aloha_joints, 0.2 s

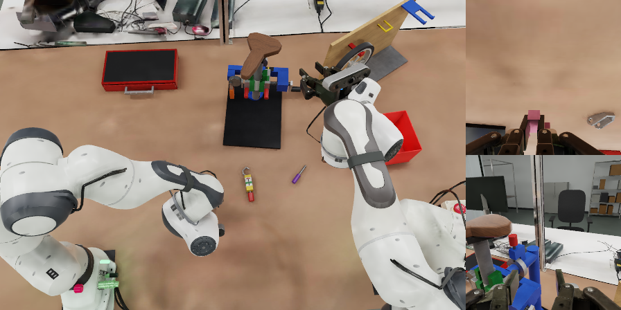R joints -26 -57 63 -146 136 163 -89, 465 -232 438, 90 37 -24, 38 -92 1, 49. L joints -40 17 -37 -143 81 126 32, 235 113 70, 68 6 -73, -9 100 -1, 13. Camera -164 24 1267, 41 -2 -91, -6 -100 -1
[-0.696, 0.295, -0.649, -2.494, 1.410, 2.202, 0.567, 0.15, -0.449, -0.999, 1.102, -2.556, 2.371, 2.844, -1.552, 0.56]

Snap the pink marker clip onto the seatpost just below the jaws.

[-0.673, 0.266, -0.645, -2.448, 1.382, 2.224, 0.672, 0.00, -0.449, -0.999, 1.102, -2.556, 2.371, 2.844, -1.552, 0.55]
